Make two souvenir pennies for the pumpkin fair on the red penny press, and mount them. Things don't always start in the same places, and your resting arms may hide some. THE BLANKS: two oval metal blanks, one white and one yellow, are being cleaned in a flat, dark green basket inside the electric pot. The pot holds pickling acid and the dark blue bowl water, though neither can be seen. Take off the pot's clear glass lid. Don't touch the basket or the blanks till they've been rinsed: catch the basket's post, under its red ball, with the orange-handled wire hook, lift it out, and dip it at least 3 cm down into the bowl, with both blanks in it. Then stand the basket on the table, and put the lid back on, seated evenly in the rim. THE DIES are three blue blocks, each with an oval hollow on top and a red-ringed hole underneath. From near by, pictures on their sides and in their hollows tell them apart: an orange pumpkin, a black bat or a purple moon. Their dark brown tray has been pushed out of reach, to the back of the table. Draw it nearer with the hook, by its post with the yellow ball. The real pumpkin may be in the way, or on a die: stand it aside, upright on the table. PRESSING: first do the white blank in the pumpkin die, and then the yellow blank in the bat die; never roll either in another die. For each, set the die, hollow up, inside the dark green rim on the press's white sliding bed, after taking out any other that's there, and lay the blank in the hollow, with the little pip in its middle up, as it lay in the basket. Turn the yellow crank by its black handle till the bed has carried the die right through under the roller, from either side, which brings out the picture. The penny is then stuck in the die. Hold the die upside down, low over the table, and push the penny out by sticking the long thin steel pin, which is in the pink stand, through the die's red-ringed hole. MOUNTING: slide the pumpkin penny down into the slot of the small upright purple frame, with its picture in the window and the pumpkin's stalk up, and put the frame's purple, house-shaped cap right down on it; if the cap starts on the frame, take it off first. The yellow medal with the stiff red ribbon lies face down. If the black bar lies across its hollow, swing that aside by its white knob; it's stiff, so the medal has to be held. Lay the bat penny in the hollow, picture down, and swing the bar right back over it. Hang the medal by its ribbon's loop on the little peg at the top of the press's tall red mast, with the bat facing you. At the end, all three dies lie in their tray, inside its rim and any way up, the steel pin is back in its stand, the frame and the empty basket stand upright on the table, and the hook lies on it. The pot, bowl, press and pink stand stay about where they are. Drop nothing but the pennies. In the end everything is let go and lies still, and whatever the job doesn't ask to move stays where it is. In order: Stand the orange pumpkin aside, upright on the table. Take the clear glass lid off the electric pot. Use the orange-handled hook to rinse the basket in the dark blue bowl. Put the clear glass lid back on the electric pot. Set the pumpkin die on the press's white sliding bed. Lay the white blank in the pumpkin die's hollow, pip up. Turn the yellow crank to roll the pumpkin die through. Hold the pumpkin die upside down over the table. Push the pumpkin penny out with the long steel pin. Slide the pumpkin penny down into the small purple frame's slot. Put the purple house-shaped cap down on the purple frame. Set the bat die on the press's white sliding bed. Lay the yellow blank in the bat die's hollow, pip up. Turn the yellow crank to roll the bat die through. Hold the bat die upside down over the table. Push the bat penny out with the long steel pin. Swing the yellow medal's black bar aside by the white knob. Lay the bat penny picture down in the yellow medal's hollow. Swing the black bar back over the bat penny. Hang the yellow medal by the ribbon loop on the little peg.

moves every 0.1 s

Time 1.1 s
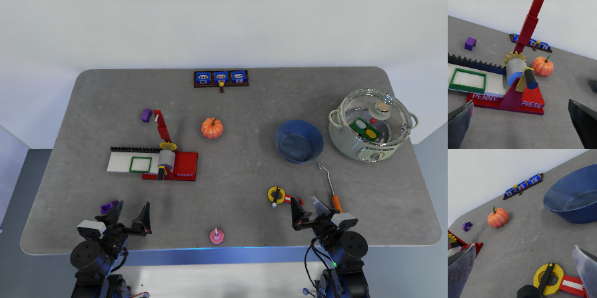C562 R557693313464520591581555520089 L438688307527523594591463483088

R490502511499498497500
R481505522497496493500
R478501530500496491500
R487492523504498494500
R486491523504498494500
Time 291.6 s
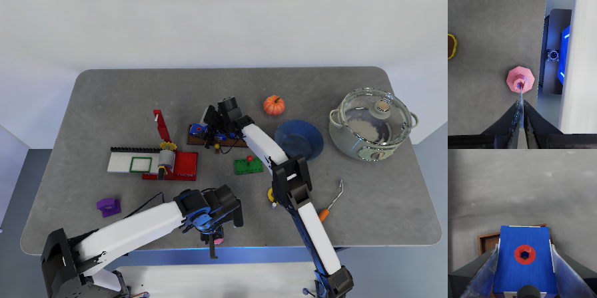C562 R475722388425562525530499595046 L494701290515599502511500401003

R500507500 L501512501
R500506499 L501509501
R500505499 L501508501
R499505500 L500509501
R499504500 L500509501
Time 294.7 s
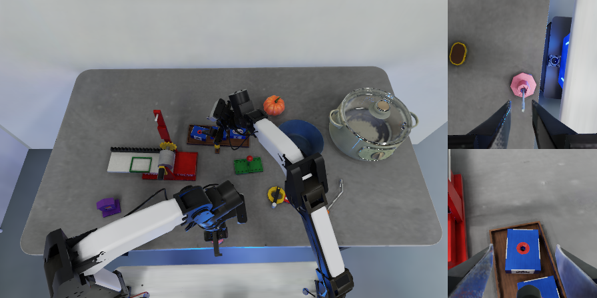C562 R485708384425562525531498595056 L498694292518598504515501401019

R536483487 L520497507502487496500
R532485487 L523503508503487496500
R532484486499499500486 L526505511504486494516
R533484486499500499486 L526507512505486493516
R531486486499500499491 L524508512504486493509
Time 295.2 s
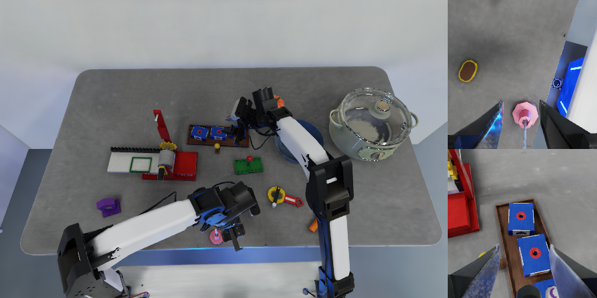C562 R501701379427563526532499595044 L508697296523596512533504406033

R530489483 L524509512504486493500
R531493480 L525510513504485493500
R528494481 L523509512504486494500
R527497479 L523509512504486494492
R526500476500499500500 L524509513504486493492
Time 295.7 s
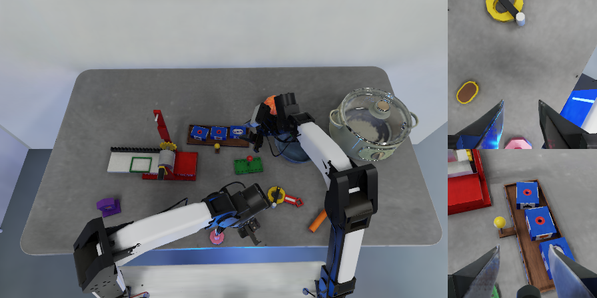C562 R516699371428564525533500594043 L518703301528594522552505415029

R525501478 L524508512505486493495
R523503477 L524507513505486493500
R523506474501500500500 L524507513505486493500
R523507474 L524507514504486493500
R522508474 L524507513504486493500
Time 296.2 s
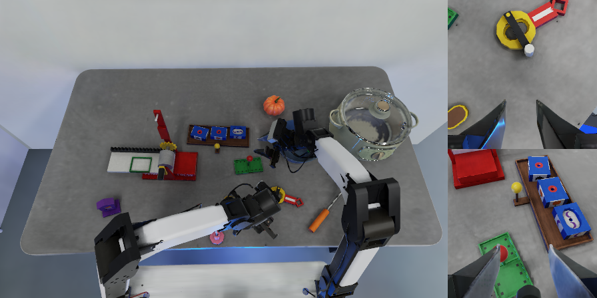C562 R528702359429565526534500594043 L528708306530590533568504427027

R522509473 L524507513505486493500
R522509473501499500500 L524507513505486493500
R523508473 L524507513505486493500
R523508473 L524507513504485492500
R522509472501499500500 L523507513504485493500
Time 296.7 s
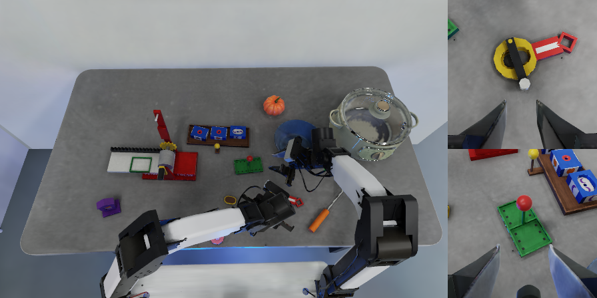C562 R540708346430566526535500594043 L538713312530585544582501442027

R522509471 L515503509503490495500
R522509471500499500500 L506500505503495497500
R522509471 L502497503502498499500
R522509470 L501498502
R521510470500499501500 L501498501
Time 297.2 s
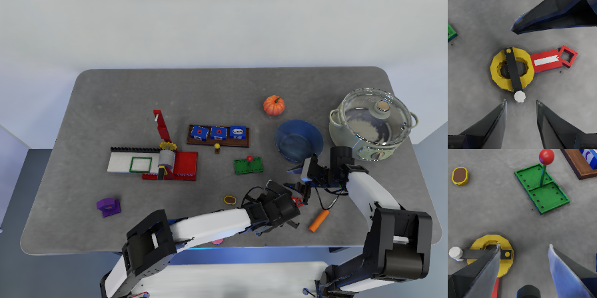C562 R552713334431567526535500594043 L541714313531583547585499447027

R519509472 L501499501
R512505480 L500500501
R509503484
R508502485
R508503484500500501500
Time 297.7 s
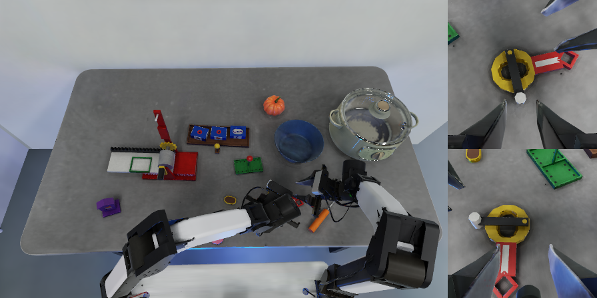C562 R559717326431567526535499594043 L541714314530583548585500447027

R507502486
R505501489
R503500490
R502500491
R502500492
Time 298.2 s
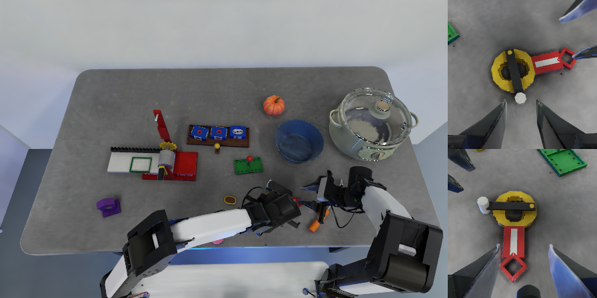C562 R563718322432568527535499593043 L541714314530583548585500447027

R502500492
R502500492
R500499493
R498498496
R497498497
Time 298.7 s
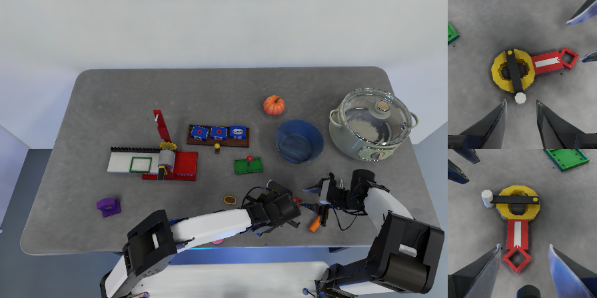C562 R564719321432568527535498594043 L541714314530583548585500447027

R498498497
R498498497
R497498497
R498498498
hold
hold
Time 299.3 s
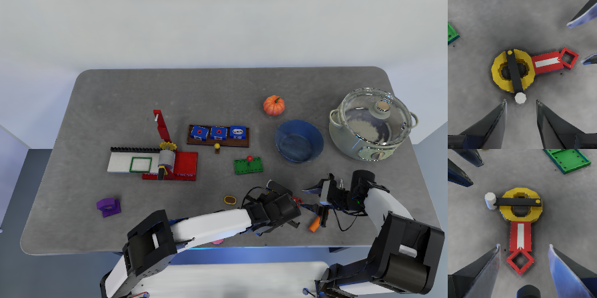C562 R563719320430567527535499594043 L541714314530583548585500447027

hold
hold
R494507502 L501508502
R490512503 L502514504
R491511504 L502513504
R495509504 L502511504
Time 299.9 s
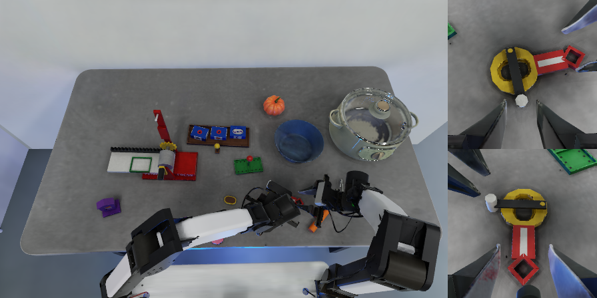C562 R560722320430566526534499594043 L541718315529583548585500448027

R495510503 L502510503
R495510503 L502511502
R497508503 L501508501
R498507503 L502507501
R498508502 L502508501
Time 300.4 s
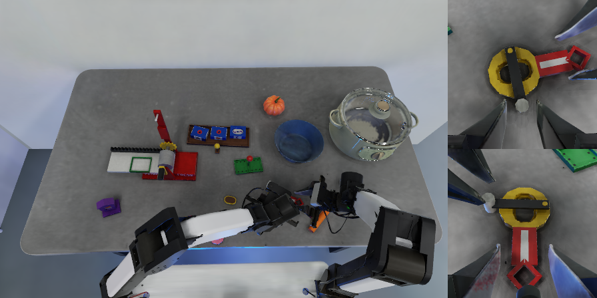C562 R558725321430566526535499594043 L542721316529582548586500448027

R498509502 L502509501
R499509502 L502508501
R500507502 L501506500
R500504501499501499460 L501504499500501499487
R500502501499500499460 L500502499499500499487
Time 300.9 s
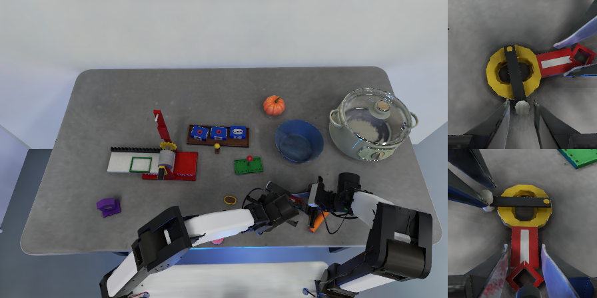C562 R557727321430566526535500594027 L542723317529582549586500449019

R501502501499500499471 L501501499499501500493
R501502501500500499475
R501502500500500499475
R501502500500500499475
R501502500
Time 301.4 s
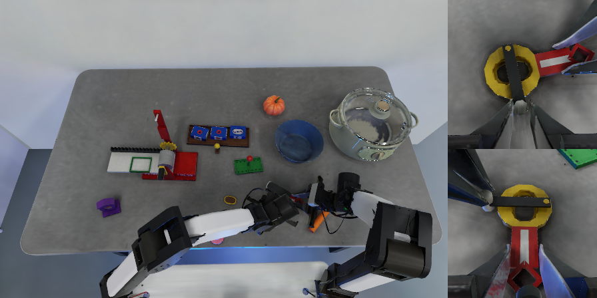C562 R557727321429566526535500594025 L542724316530583548585499448015

R501502500
R501502500
R501502500
R501502500
R501502500
hold
L493500504500505500500
L485500508500509500500
L482498515501512499500
L484496519502513498500
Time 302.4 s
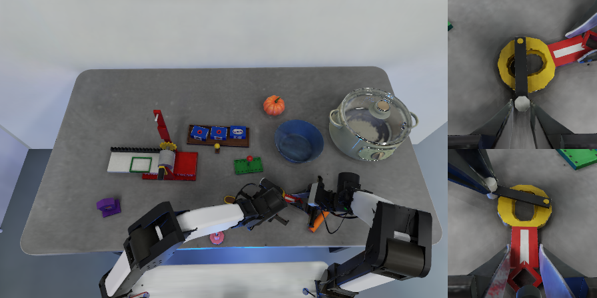C562 R557727321429566526535500594025 L536725319534584543579499439015

L488496521502513499500
L490495521502513499500
L493495522502514499500
L495496523502514499500
L498496516502509499500
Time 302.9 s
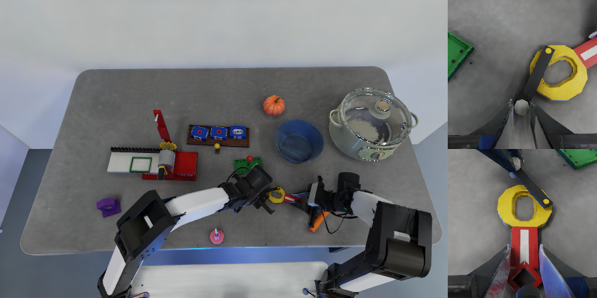C562 R557727321429565526535500594025 L532724328543583535565498424015

L501497514502508499500
L503498513502508500500
L501498516501508500500
L500499509501505500500
L501500507501504500500
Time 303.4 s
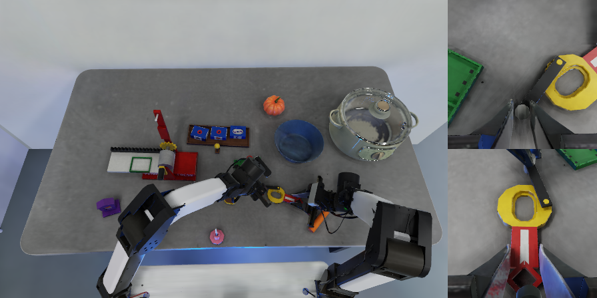C562 R557727321429565526535500594025 L532724334547582531557499418015

L502500507501504500500
L502499509500504500500
L502499509500504500500
L502499509501504500500
L502499508501504500500
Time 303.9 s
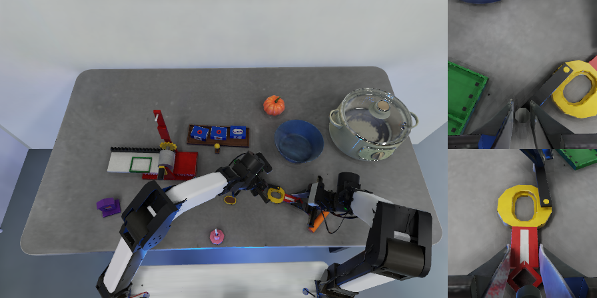C562 R557727321429565526535500594025 L533724337549582528551499414015

L501499505
L500500502
hold
hold
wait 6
L500499501500500500511
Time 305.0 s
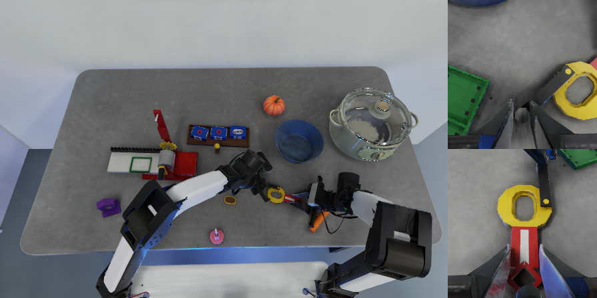C562 R557727321429565526535500594025 L533724338550582528550499413017

L500500501500500500511
L500500500500500500507
hold
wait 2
L497484497500503501500
L492469495500506501500
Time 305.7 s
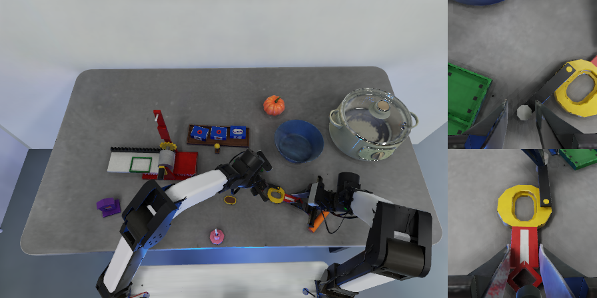C562 R557727321429565526535500594025 L532721337549583527548500412025

L481474491500512501500
L472489487499518502500
L466503483498521504512
L467503481499523504512
L468500481500523502507
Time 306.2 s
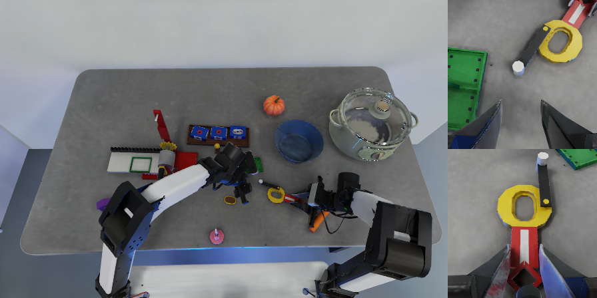C562 R557727321429565526535500594025 L520717332552585513523501403036

L467500481499523502500
L469500481499522502500
L473500482499520502500
L479500484499516502500
L482499487498513501500
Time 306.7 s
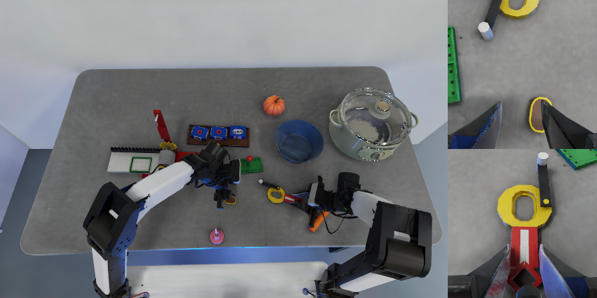C562 R557727321429565526535500594025 L508717326550586499495501400036

L485499489498511500500
L487499489498509500500
L489499490498507500500
L491498491498506500500
L491499491498506500500
